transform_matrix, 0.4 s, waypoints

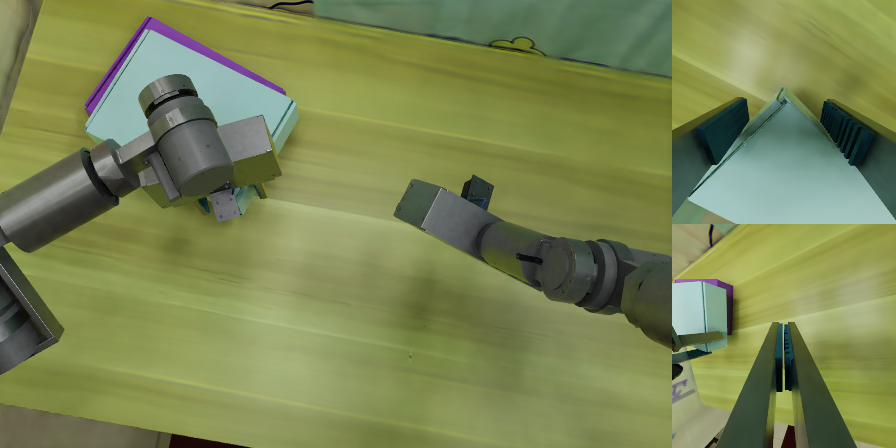R 439 -99 170, 35 30 -89, -21 -90 -39, 1. L 448 145 88, 0 -7 -100, -41 91 -6, 66. Camera 181 -30 1064, 25 4 -97, 16 -99 0
right matrix: 0.915 -0.207 0.347 0.439 -0.317 -0.899 0.301 -0.099 0.249 -0.386 -0.888 0.170; gripper: 0.001
left matrix: -0.910 -0.414 0.003 0.448 -0.414 0.908 -0.067 0.145 0.025 -0.062 -0.998 0.088; gripper: 0.066

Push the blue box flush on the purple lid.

right matrix: 0.915 -0.208 0.347 0.439 -0.318 -0.899 0.301 -0.099 0.249 -0.385 -0.889 0.170; gripper: 0.002
left matrix: -0.918 -0.397 0.002 0.466 -0.396 0.916 -0.066 0.158 0.025 -0.061 -0.998 0.088
